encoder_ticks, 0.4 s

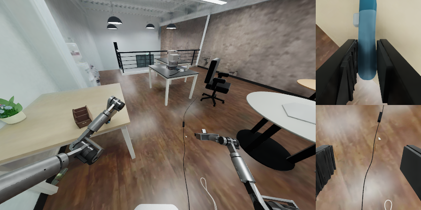R joints 118 -91 -58 -79 10 52 -10, 672 -403 -87, 66 0 -75, 1 -100 1, 72. L joints 21 92 -88 -59 19 112 -88, 687 427 68, 18 46 -87, 94 -35 1, 19. Base. Camera 167 2 631, 80 0 -60, 0 -100 1
3385,1013,1386,1154,2163,2641,1929,72,2284,3098,1049,1376,2266,3326,1045,19,0,0,2048

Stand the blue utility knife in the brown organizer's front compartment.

3385,1013,1386,1154,2163,2641,1929,72,2283,3096,1049,1368,2266,3328,1045,0,0,0,2048
